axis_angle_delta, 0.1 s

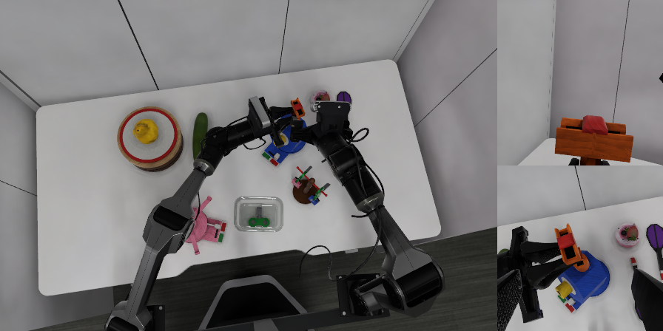R 424 -202 293, 71 9 -70, -6 -98 -19, 89. L 485 -177 209, 24 -97 0, -97 -24 1, 14. Camera 65 2 1257, 27 -3 -96, -13 -99 0

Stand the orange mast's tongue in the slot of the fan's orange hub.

right position: 0.0 0.0 0.0; gripper: 9.0
left position: 0.1 -0.1 -0.8; rotation: 0.76 -0.59 -0.26 0.1; gripper: 0.0
